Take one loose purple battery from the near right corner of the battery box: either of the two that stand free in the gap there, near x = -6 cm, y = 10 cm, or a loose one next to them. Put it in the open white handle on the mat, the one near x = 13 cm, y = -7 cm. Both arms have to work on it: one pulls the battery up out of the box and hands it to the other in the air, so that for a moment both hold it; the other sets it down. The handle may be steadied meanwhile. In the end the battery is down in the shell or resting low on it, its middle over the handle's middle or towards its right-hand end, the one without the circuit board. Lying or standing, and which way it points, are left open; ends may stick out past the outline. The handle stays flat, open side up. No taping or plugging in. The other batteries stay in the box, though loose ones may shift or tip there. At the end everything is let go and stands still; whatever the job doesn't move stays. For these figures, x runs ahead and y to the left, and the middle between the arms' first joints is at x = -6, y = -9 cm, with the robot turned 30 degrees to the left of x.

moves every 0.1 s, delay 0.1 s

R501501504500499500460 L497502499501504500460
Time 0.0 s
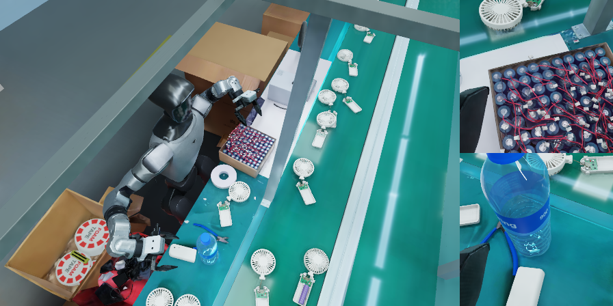C558 R455732305581558507504508400082e404720343 L524737440554556437426495433082e468735468

R502501507500498500460 L495505497502508500460
R503502513500495500473 L491508495504513499460
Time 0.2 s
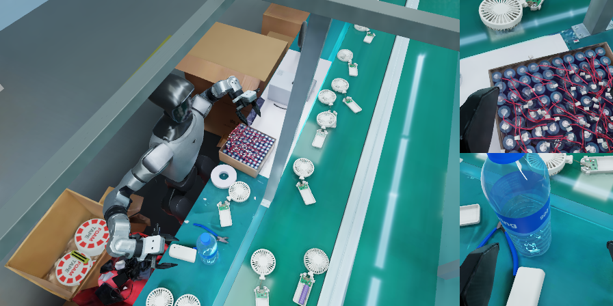C558 R455733305581558508504508400059e404720343 L524738440553556437425495434059e468735468

R504502516500494500492e491493506 L489510493504516499473
R504502515500495499500e490490507 L490508494504515499485e486488508
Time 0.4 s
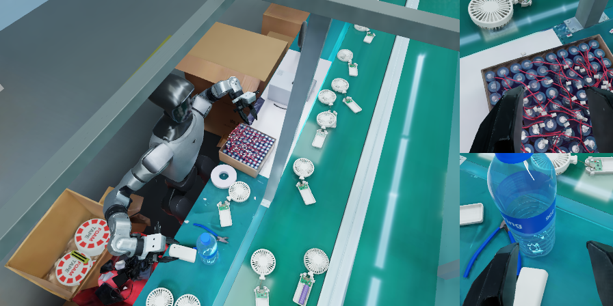C558 R456733307581558510506508400043e403720344 L523739439548558434420497439033e466734468

R505500516500494499500 L490508494504516499495e486485510
R507499516499493498500 L488508492504517499500
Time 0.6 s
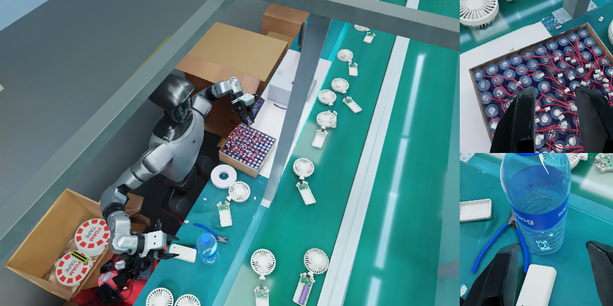C558 R456734310580558512509508401042e401719345 L520741439542560431415498447023e464733469

R506500515499494499500 L491506493503515498500
R505501515500495499500 L490507494504516498500
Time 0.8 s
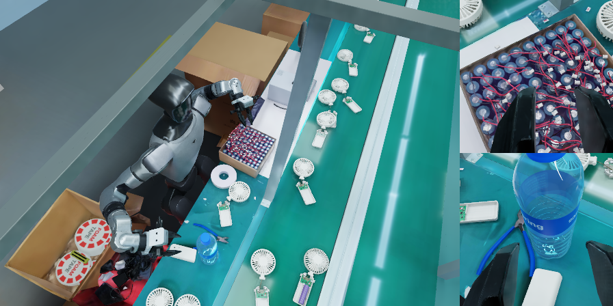C558 R457734312580558515513508401042e401719346 L519743437535561429411499455023e462731471

R504502516500494499500e493494506 L489509495505517499500e496485508
R503502515500495499500e493492505 L491509496505515499500e495482510
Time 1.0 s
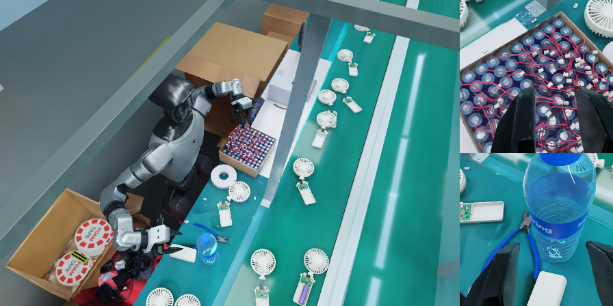C558 R458734315580557517515507401042e400718347 L517744436529562427407500463023e462729471

R504501516500494499500 L490508494504516499500
R506500516499494498500 L490507492502516498500
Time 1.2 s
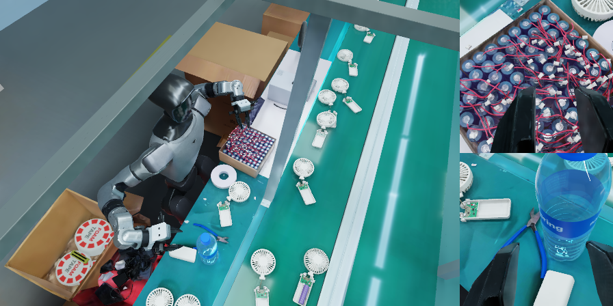C558 R458735317579558519518508402042e399717348 L515746436522565427404501472023e461726473

R504501515500495499500 L490507494503515499500
R504502515500495499500 L489509496505515499500e502484507
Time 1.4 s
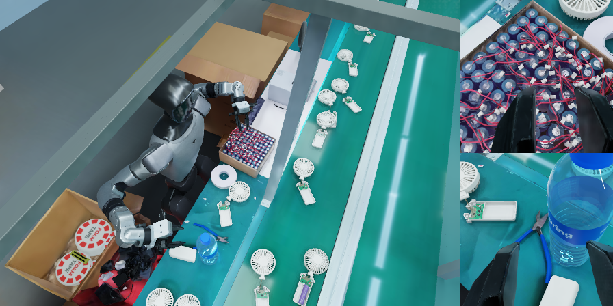C558 R459735320579557522522507403042e399717348 L513747434516564425402502480023e461725474

R504502516500494500500 L489510497506516499500e503481509
R503502515500495500500e496495504 L490508496504515499500
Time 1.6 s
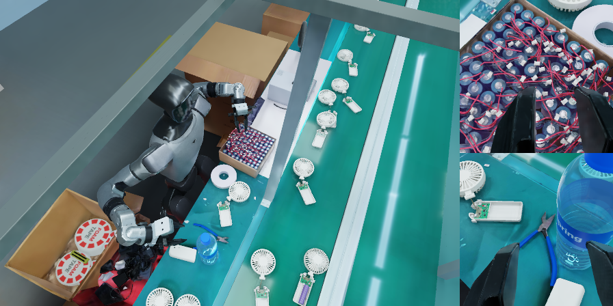C558 R460735322579557524524507403042e398717349 L511749434509567427401502489023e462724474

R503502516500495500500e495494504 L491507493502515498500
R504501517501495499500 L489509494503516499500
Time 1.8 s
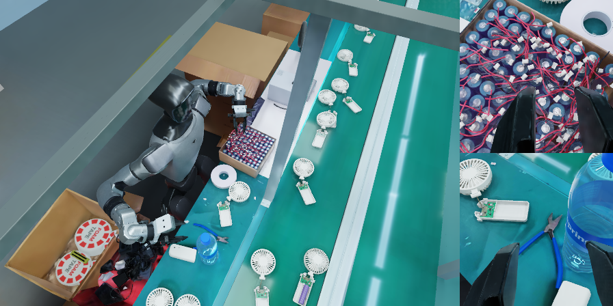C558 R460736324578557526527507404042e398717349 L509751433503568427400502498023e463721476

R505500515500495498500 L490509496504515499500e508484506
R504501515500495499500 L491509497505515499500e510480507
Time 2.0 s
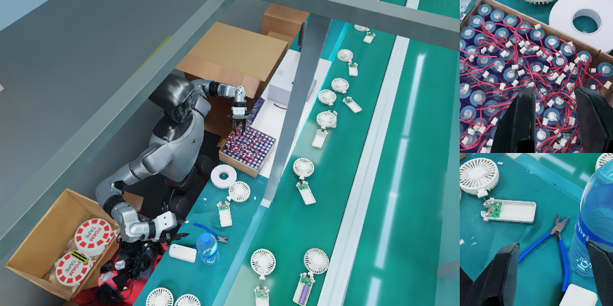C558 R461736327577557528530507405042e397716350 L508752431497570428400503507023e464720476

R504502515500495499500 L490508496504515499500
R504502515501495499500 L491506493501514498500
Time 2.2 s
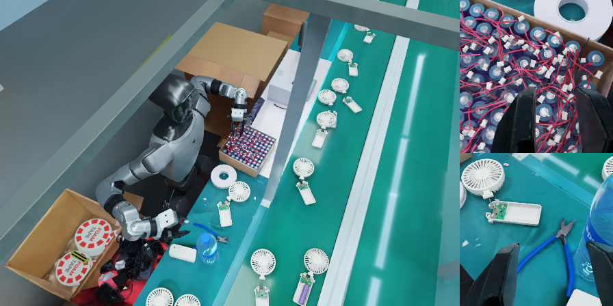C558 R462736329577557530533506406042e397717350 L506754431490573432401502516023e466717477

R504502514501495499500 L491507495502513498500
R504502513501496500500 L493507497504513498500e512487503
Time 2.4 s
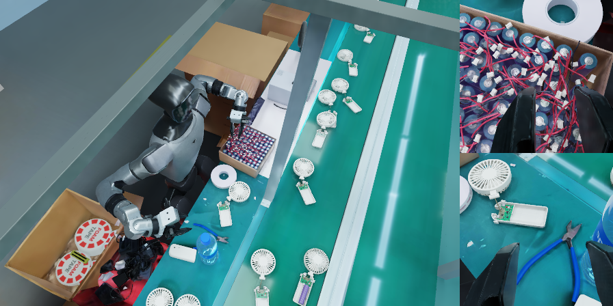C558 R462736331576556532535506407042e397717351 L504755430485573433403502524023e467716478

R503502512500496500500 L493506498504512499500e513484503
R503501511500497499500 L494505498503511499500
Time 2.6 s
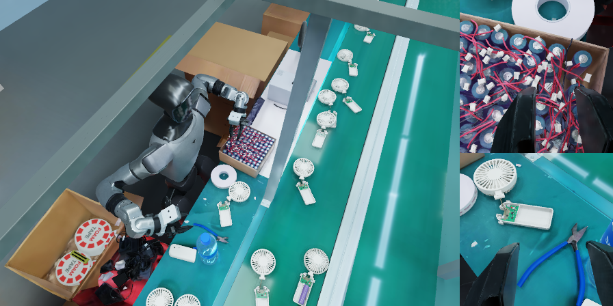C558 R463737333575556534538506408042e397717351 L502757430480575437405502532023e469715478

R502501508 L496502496500507499500
R502502507501498500500 L496503497500507499500
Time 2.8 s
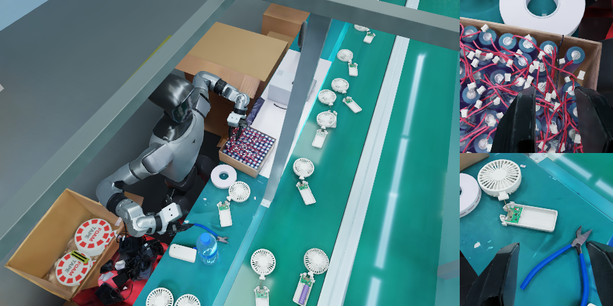C558 R464737334575556535539506408042e397717351 L501758429477576439407501537023e471712478

R501502507501497500500 L497503498501507499500
R501502508 L497504498502507499500e510491500
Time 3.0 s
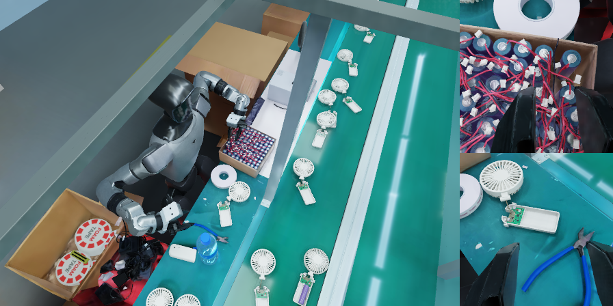C558 R464737335574556536540506409042e397717351 L500758429474575440408501540023e472712478

R502501507500497500500 L497504499503507499500e510489500
R502501507 L497503499502506499500
